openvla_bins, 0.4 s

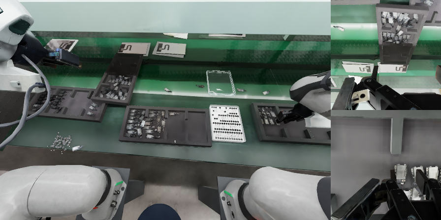R 618 59 695, -1 48 88, -100 -3 0, 36. L -320 -147 434, 8 -4 100, -100 -4 8, 88. Camera 704, -3 -47 -88

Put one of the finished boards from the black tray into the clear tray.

129 132 135 128 129 128 103 128 128 128 128 128 128 255
